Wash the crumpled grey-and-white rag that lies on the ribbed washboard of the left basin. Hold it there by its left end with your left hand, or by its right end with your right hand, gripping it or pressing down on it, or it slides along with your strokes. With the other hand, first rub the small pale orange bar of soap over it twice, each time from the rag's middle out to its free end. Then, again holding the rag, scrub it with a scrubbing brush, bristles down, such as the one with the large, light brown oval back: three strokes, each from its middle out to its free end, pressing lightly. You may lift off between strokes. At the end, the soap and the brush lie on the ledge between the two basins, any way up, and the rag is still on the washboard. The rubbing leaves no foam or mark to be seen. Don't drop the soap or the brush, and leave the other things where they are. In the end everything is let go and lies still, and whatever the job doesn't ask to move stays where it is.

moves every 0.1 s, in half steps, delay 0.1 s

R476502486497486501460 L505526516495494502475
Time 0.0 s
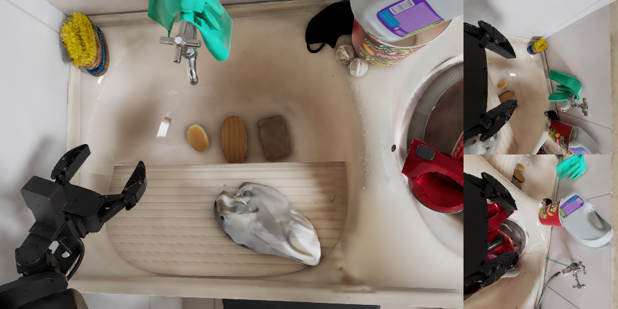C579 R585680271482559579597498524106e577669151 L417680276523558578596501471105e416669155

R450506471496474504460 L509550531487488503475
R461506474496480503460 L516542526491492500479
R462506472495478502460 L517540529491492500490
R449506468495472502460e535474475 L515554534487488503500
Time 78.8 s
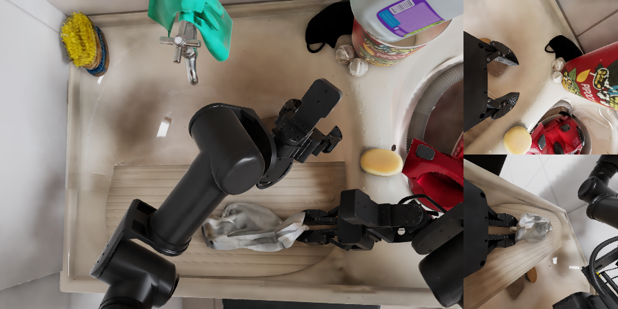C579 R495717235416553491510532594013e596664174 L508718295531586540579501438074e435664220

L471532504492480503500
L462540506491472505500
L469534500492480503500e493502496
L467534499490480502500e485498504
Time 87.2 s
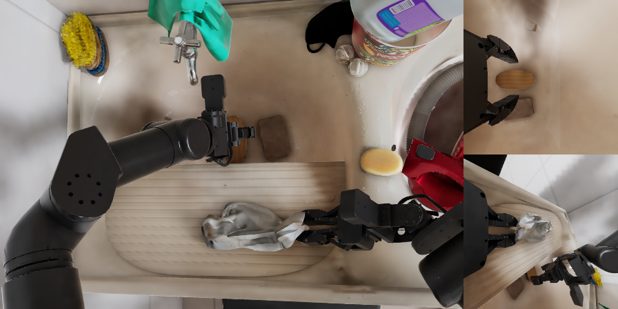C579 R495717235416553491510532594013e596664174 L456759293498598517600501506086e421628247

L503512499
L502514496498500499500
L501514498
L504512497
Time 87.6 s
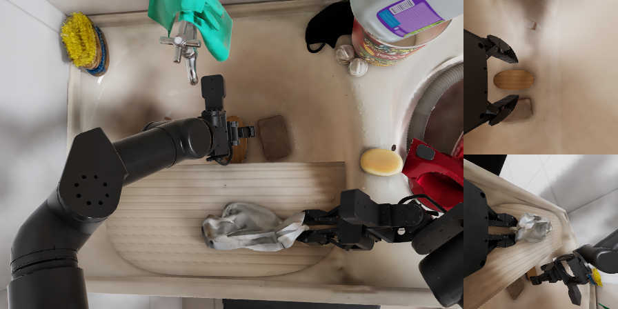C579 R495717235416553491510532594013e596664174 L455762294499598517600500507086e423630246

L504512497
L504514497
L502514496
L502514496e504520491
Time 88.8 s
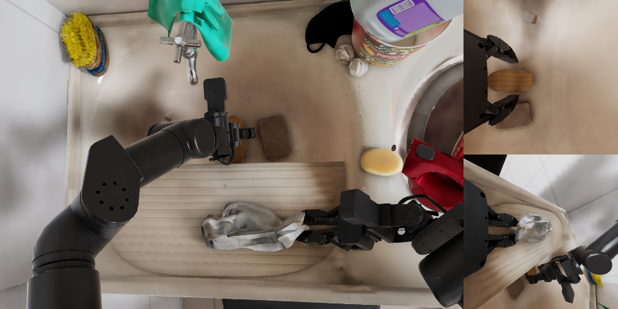C579 R495717235416553491510532594013e596664174 L455768294498599516600501507086e427637244

L504514496
L504514496
L504512497
L504508497e497512492
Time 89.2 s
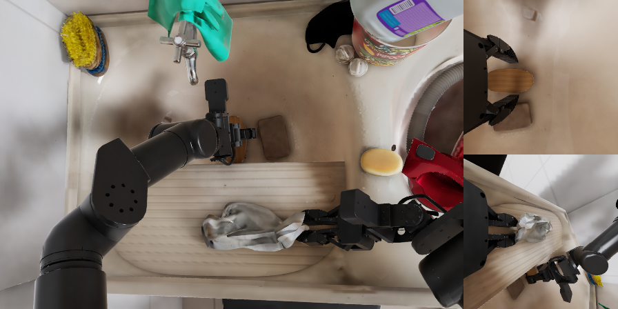C579 R495717235416553491510532594013e596664174 L455771294498599516600501507086e429639243

L504504497e494508495
L504502496
L501500498
hold
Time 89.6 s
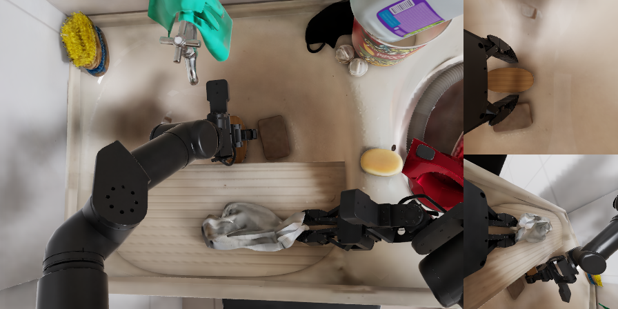C579 R495717235416553491510532594013e596664174 L455772294498599516600501506086e429640242

hold
hold
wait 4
L503502499500498500460
L504504497500498500460
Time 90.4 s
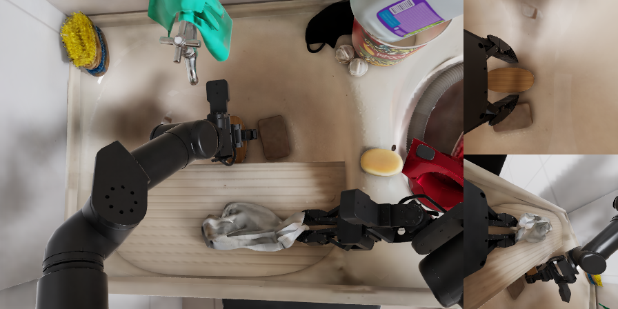C579 R495717235416553491510532594013e596664174 L456772294498599516600501507086e429640242

L503504499501500498460
L502502501503500499460
L503502499500500500460
L500502496500500500460
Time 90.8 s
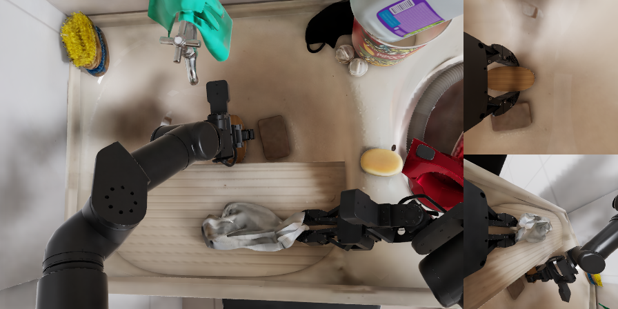C579 R495717235416553491510532594013e596664174 L456772294498599517600500508067e428640242

L503460508504502500490
L507418517506502501490
L531396528510508498490
L553398524510514498490
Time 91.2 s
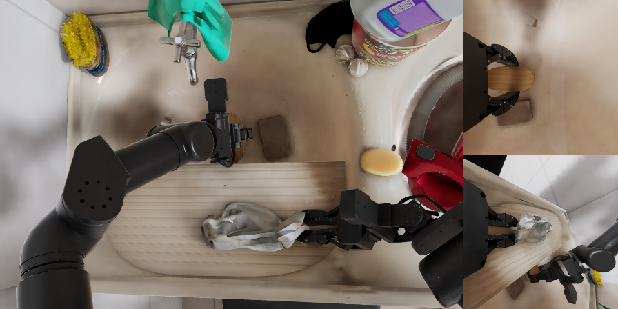C579 R495717235416553491510532594013e596664174 L456762295497598519600502506067e422634244

L567406509508518497490
L567408509510520498490
L561408503507520499490
L560406501505520498490
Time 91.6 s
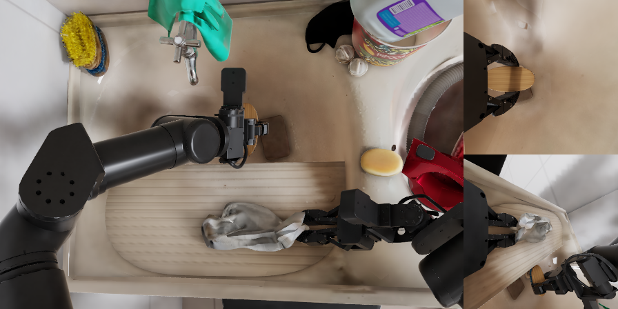C579 R495717235416553491510532594013e596664174 L469744296501597524600501493067e418622247

L553402497505520498490
L549400491504520497490
L541400485503522499490
L537398480503522499490
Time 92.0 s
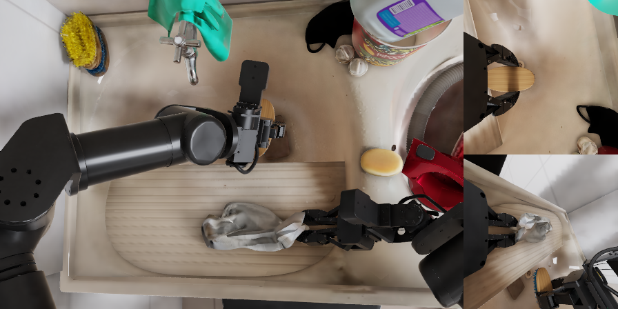C579 R495717235416553491510532594013e596664174 L478728294505596526598501481067e416612249

L521436490503512499490
L506476501
L496498503
hold
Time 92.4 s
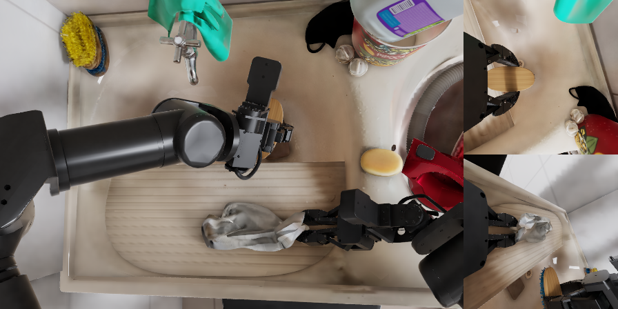C579 R495717235416553491510532594013e596664174 L482715291507596526596500471067e414604249

hold
L504494493499504497490e500490500
L511484463494512495490e498466499
L516470423487520491490e497436496
L508460388480524490490e497410492
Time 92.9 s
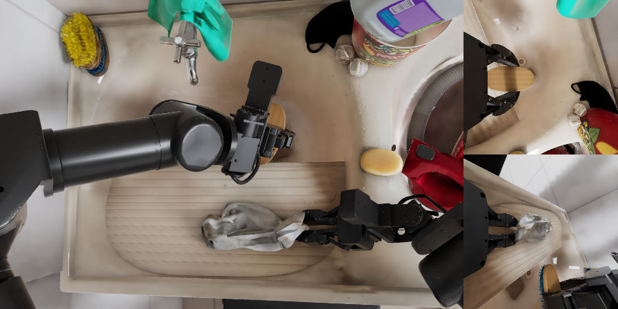C579 R495717235416553491510532594013e596664174 L484713285512597522594496466067e413599249

L489454363476522490490e495394482
L469450351470516492490e496388471
L454448350470510494490e494392463
L452450367474504494490e494404459
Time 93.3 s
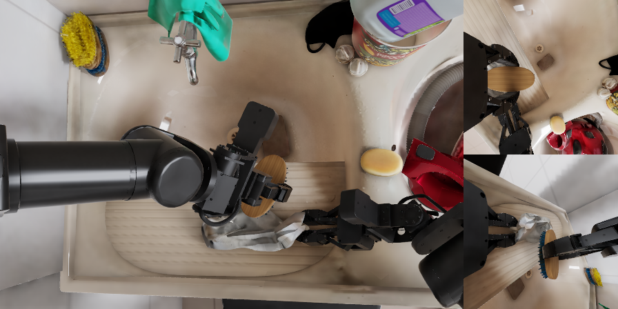C579 R495717235416553491510532594013e596664174 L483703256523597500588480457067e412580245

L458458395478498496490e496426462
L473474438487498498490e499454475
L488490479e501480489
L496498494
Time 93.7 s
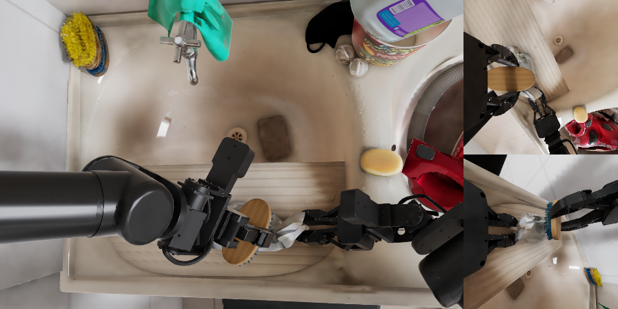C579 R495717235416553491510532594013e596664174 L476696238526596487587471460067e411567239

hold
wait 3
L501504498
L501510498
L502510496
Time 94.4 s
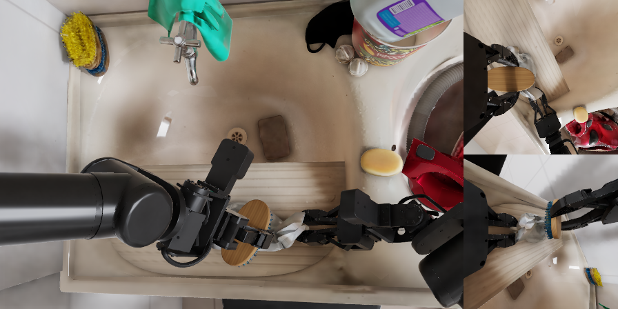C579 R495717235416553491510532594013e596664174 L476697237526596488587471460067e411566238

L500510496
L502512496
L500510496497498501490
L500510496
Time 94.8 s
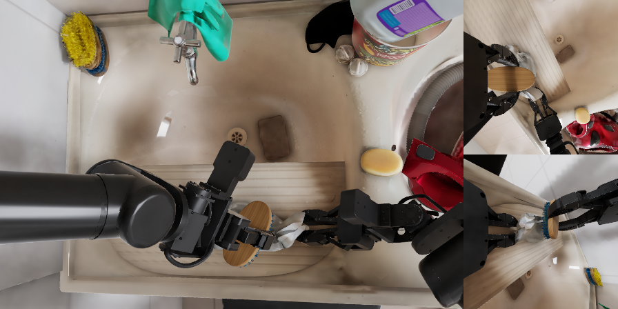C579 R495717235416553491510532594013e596664174 L476699236526596487587471460067e412568240

L500512500
L500510500
L498510499
L498512499
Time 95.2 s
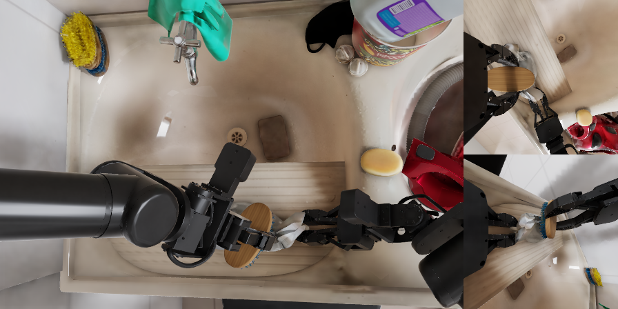C579 R495717235416553491510532594013e596664174 L477700236526596486587471461067e412569241

L498510499
L499512502
L499514502
L499510502
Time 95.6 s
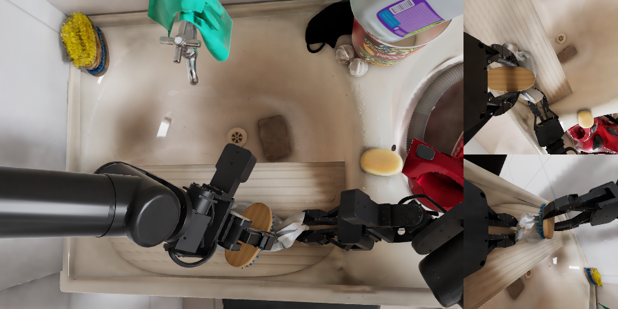C579 R495717235416553491510532594013e596664174 L477702236526596486587471461067e413571242

L499510502
L499512502
L498512499
L497512501
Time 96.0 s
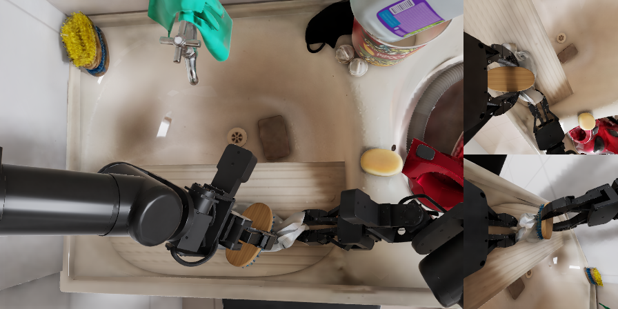C579 R495717235416553491510532594013e596664174 L477704236526596486587471461067e413572242

L500500500
L500500500
hold
hold
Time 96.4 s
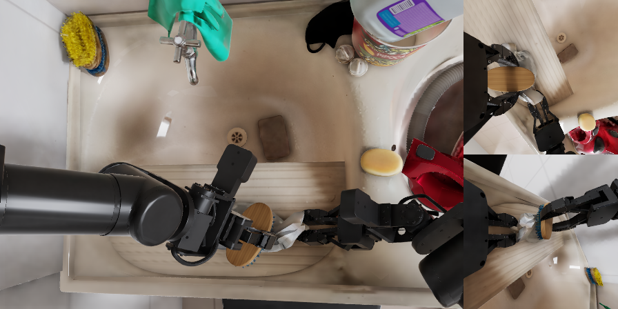C579 R495717235416553491510532594013e596664174 L477705236526596486587471461067e413572243

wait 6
L491504500
L484506501501502503490
L470510501501502507490
L460512500500502509490
L449512499499500511490
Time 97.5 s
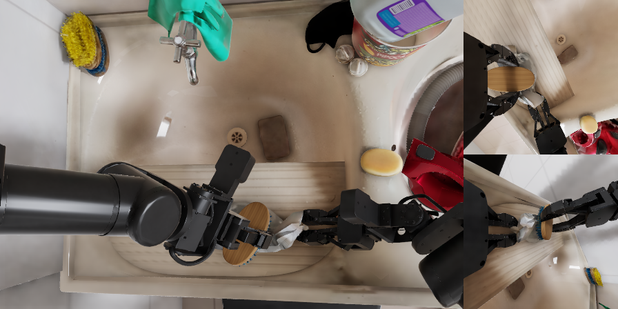C579 R495717235416553491510532594013e596664174 L474706236524596487587473459067e413572243

L446510500499500511490
L444510501501500512490
L445508499499500511490
L447506499499500511490e474504489
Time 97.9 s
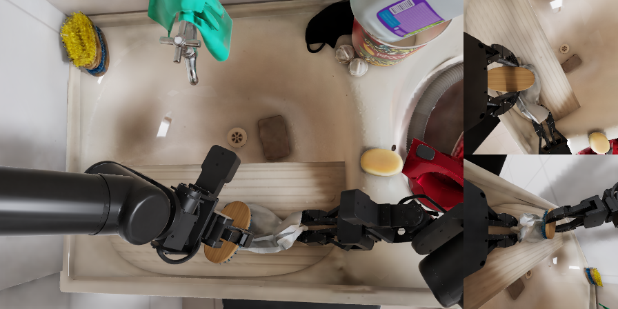C579 R494717235416553491510532594013e596664174 L464708236516598487589480458067e412572242

L451506500500500509490e470508489
L470508501
L473508500499500506490
L471506499499500506490
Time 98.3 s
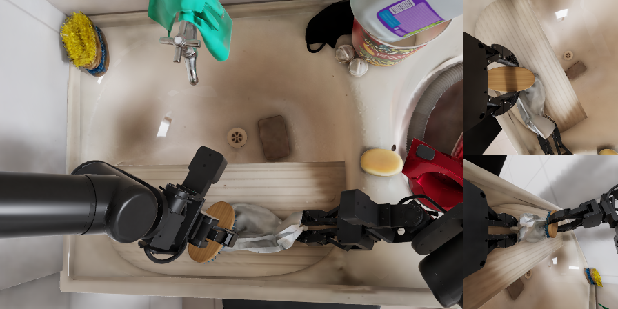C579 R494717235416553491510532594013e596664174 L456709236512599487589484458067e408572240

L474506498499500506490e475514492
L478504500e470516492
L494502499
L496504500
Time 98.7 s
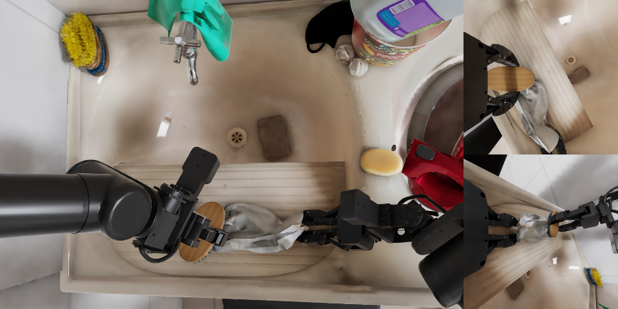C579 R494717235416553491510532594013e596664174 L451710236507599487590488458067e405574239

L491508500499500502490
L487510500e481520497
L485510499499500502490e476522495
L492506498499500502490
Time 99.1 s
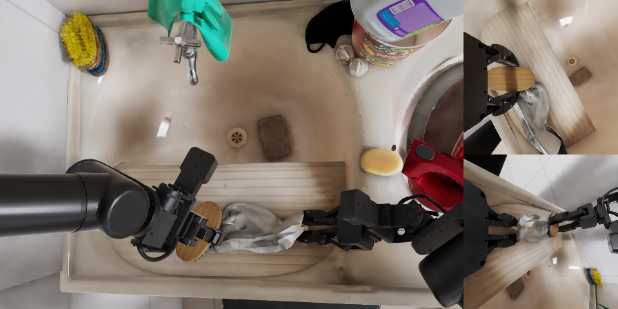C579 R494717235416553491510532594013e596664174 L449712236505599487590489457067e404576239

hold
L499502502e493504496
L500506500e491504496
L502508501
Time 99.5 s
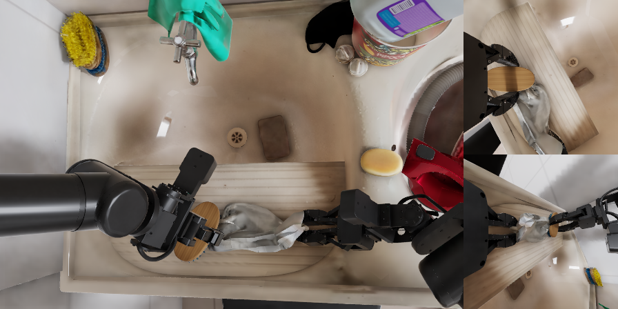C579 R495717235416553491510532594013e596664174 L448713236504599487590490457067e402578239

L500500500
L500500500
hold
hold
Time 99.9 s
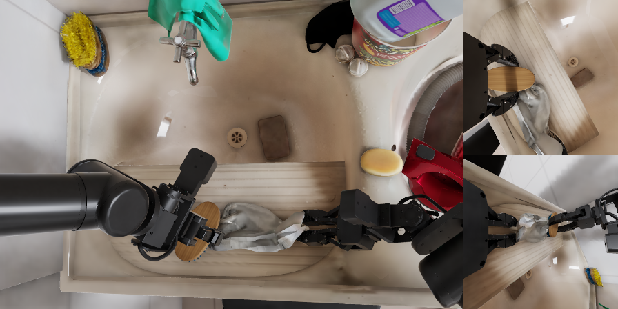C579 R495717235416553491510532594013e596664174 L448714236505599487590490457067e402578239

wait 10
L504470500
L510442503501498498490
L535444506502498492490
L560458505502498487490
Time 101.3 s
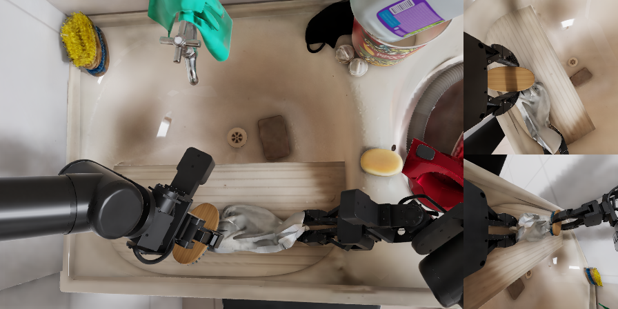C579 R495717235416553491510532594013e596664174 L448708236505599486590490458067e401575237

L569464501501500485490
L543478503500500491490e496500498
L546488502500500491490
L560492501500498487490
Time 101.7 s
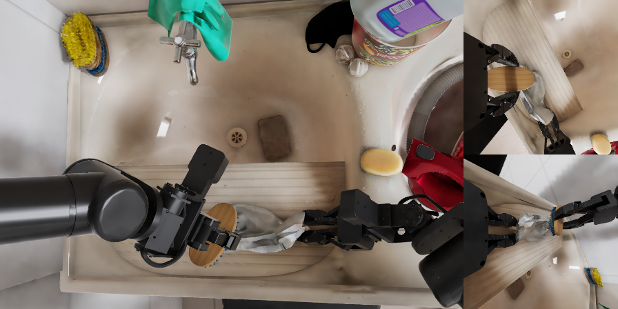C579 R495717235416553491510532594013e596664174 L459701236513598487589483458067e401572235

L564492501500498487490
L547494499500500491490
L538502499500500491490
L534506499499500493490
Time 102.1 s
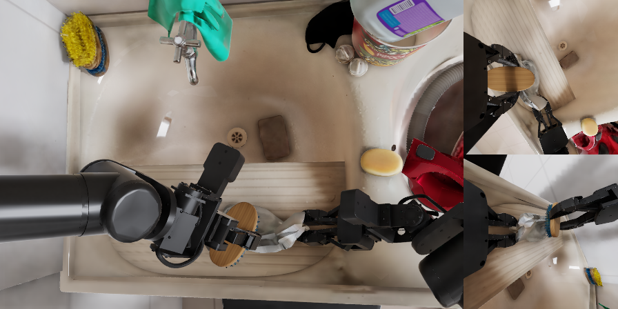C579 R495717235416553491510532594013e596664174 L470700236521597487588475460067e402575238

L530508499500500496490
L526506502500500496490
L513510500
L507512504
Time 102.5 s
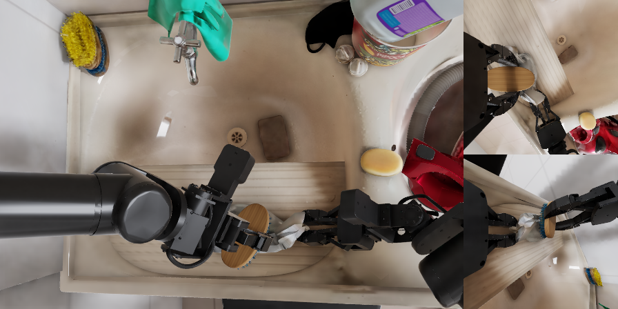C579 R495717235416553491510532594013e596664174 L475702235524596486587472460067e404577240

L505512503
L504512502
L504512502
L504510502
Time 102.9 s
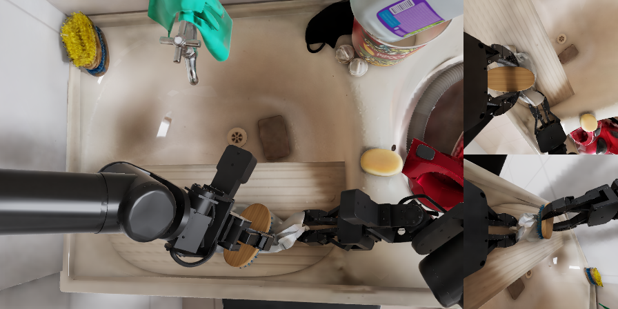C579 R495717235416553491510532594013e596664174 L476704235524596486587472460067e405579241

L503506504
L501502503
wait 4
L496504503
L490506502
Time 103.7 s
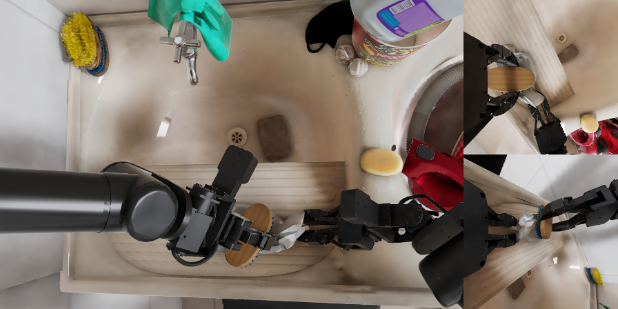C579 R495717235416553491510532594013e596664174 L476705235525596486587472460067e405580242

L475512501500500504490
L462518501500500509490
L453518499501500512490
L447516499501500512490
